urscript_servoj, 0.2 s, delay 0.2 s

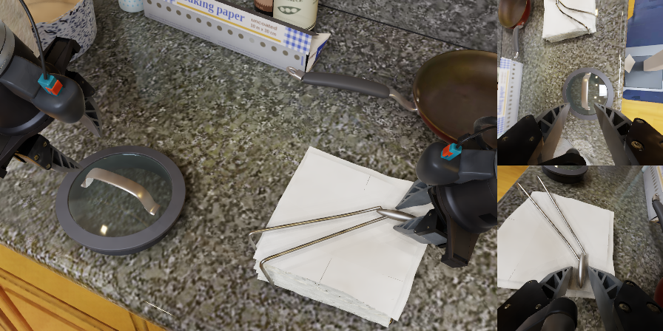R joints -10 -65 24 -43 11 2 82, 592 -101 50, 10 54 -84, 98 9 17, 23. L joints -13 -24 -2 -98 -13 30 -80, 482 242 141, 27 -21 -94, -96 3 -29, 39. Camera 184 -76 602, 58 24 -78, 38 -92 0
servoj([-0.1816, -1.1295, 0.4129, -0.7565, 0.1927, 0.0280, 1.4266]) # right
rq_move(178) # right
servoj([-0.2267, -0.4191, -0.0262, -1.7155, -0.2272, 0.5215, -1.3914]) # left
rq_move(126) # left

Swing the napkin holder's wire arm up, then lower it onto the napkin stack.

servoj([-0.1842, -1.1216, 0.4134, -0.7667, 0.1919, 0.0258, 1.4209]) # right
rq_move(237) # right
rq_move(124) # left
